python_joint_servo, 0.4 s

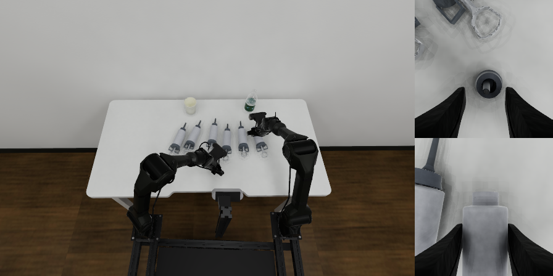R joints 11 122 -79 -1 33 -2, 456 -229 40, 30 6 -95, 20 -98 0, 43. L joints -46 112 -61 0 23 0, 270 2 38, 20 -26 -95, -74 -67 3, 42. Camera -164 45 1079, 50 -1 -87, -1 -100 0
right.servo_j([0.186, 2.129, -1.379, -0.010, 0.572, -0.040])
right.gripper.move(0.043)
left.servo_j([-0.798, 1.962, -1.067, 0.006, 0.404, -0.002])
left.gripper.move(0.042)

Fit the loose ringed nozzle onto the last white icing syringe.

right.servo_j([0.244, 1.933, -1.244, -0.059, 0.475, -0.047])
right.gripper.move(0.031)
left.servo_j([-0.799, 1.941, -1.084, 0.006, 0.447, -0.003])
left.gripper.move(0.000)
